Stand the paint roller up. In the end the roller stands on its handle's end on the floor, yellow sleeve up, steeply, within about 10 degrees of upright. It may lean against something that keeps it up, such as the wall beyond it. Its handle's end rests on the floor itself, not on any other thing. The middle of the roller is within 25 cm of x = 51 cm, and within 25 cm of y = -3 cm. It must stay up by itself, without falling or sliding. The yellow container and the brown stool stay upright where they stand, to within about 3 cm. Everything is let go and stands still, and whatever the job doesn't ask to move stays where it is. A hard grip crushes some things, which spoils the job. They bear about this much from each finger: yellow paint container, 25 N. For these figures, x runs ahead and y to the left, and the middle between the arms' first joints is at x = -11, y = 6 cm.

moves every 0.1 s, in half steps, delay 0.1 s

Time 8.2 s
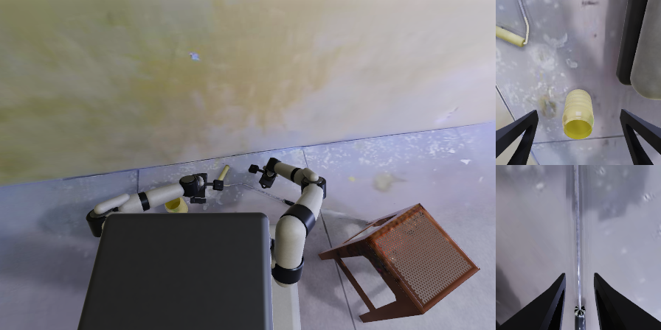C563 R517826387482598493543514589029e554715337 L442778357500600502502502400089e388691302

R477570487498496502500
R475570487
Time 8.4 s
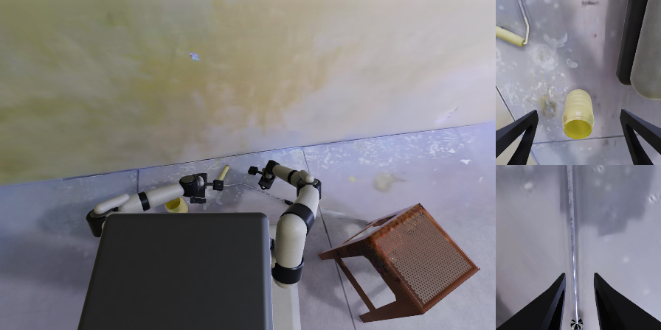C563 R516832387482598494543513589029e551720338 L442778357500600502502502400089e388691302

R479554490
R481540490
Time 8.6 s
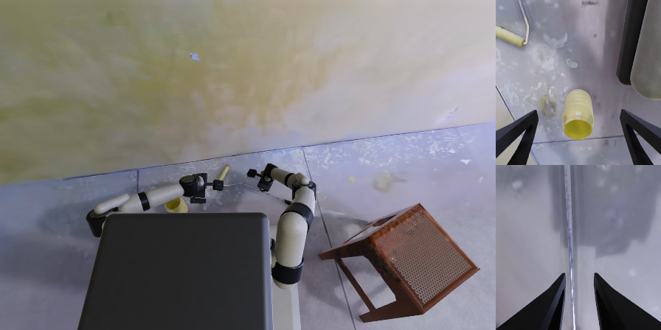C563 R515839387483598494542513590029e548725338 L442778357500600502502502400089e388691302

R484518493497500503471
R490506494498500502471
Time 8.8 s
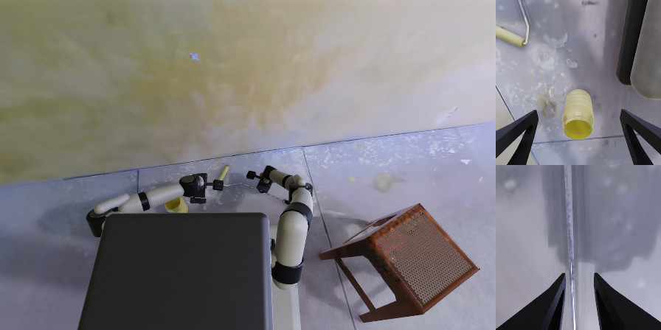C563 R514842387483598494542513590022e545727338 L442778357500600502502502400089e388691302

R493502495498500502485
R495502495
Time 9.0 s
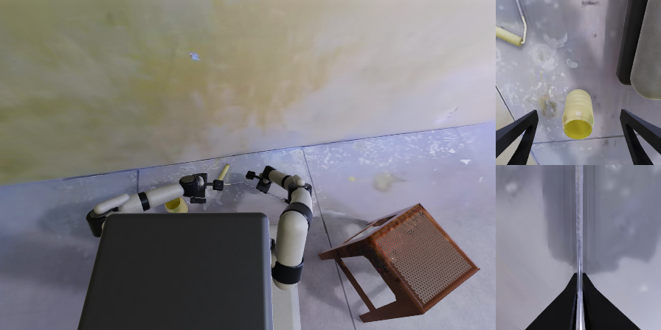C563 R513842387482598494542513590005e545727338 L442778357500600502502502400089e388691302

R495502495
R495502495
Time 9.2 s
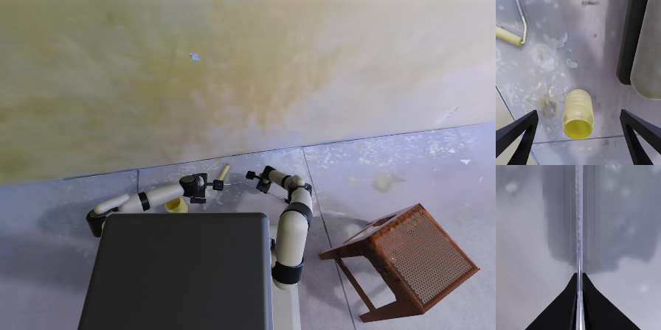C563 R513842387482598494542513590005e545727338 L442778357500600502502502400089e388691302

R495480497
R495460497
R497426503
